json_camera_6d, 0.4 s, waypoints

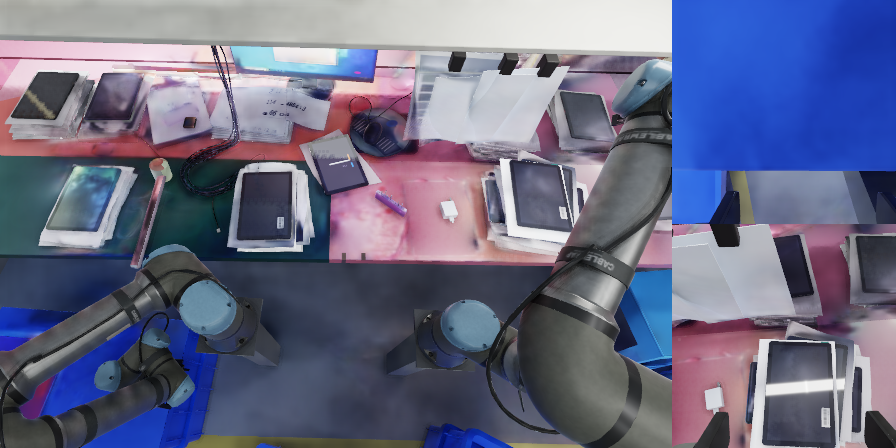R 604 -204 691, 2 -5 100, 100 9 -2, 88. L -529 557 1191, 29 46 84, 7 -89 46, 88. Camera 1790, 2 -46 -89
{"right": {"position": [0.604, -0.204, 0.691], "rotation": [0.085, -0.995, -0.051, 0.996, 0.086, -0.018], "gripper": 0.088}, "left": {"position": [-0.529, 0.557, 1.191], "rotation": [-0.955, 0.076, 0.286, 0.067, -0.885, 0.460], "gripper": 0.088}}

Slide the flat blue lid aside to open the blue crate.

{"right": {"position": [0.604, -0.203, 0.692], "rotation": [0.084, -0.995, -0.052, 0.996, 0.085, -0.019], "gripper": 0.088}, "left": {"position": [-0.557, 0.556, 1.191], "rotation": [-0.956, 0.076, 0.285, 0.067, -0.884, 0.463], "gripper": 0.088}}
